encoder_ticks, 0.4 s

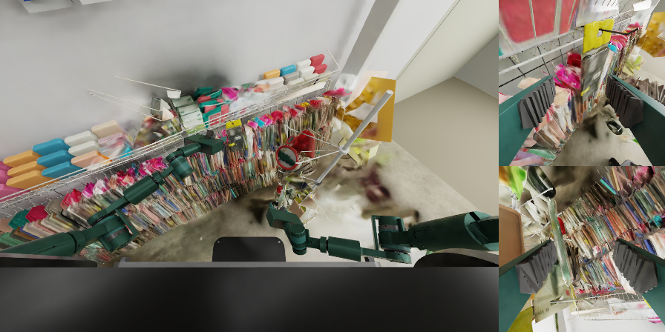R joints -88 87 28 -68 -50 57 -61, 336 -149 703, 72 12 -68, 13 94 31, 65. L joints 60 87 -55 -66 6 34 -41, 626 150 926, 75 -42 -52, -40 -90 16, 59. Torso joints 38. Base. Camera 60 -1 1590, 51 0 -86, 0 -100 0
1047,3041,2365,1275,1479,2694,1352,65,2736,3043,1419,1298,2121,2433,1586,59,38,0,0,2048

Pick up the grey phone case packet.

1047,3041,2365,1275,1479,2694,1352,64,2662,3106,1412,1496,2155,2331,1562,60,38,0,0,2048
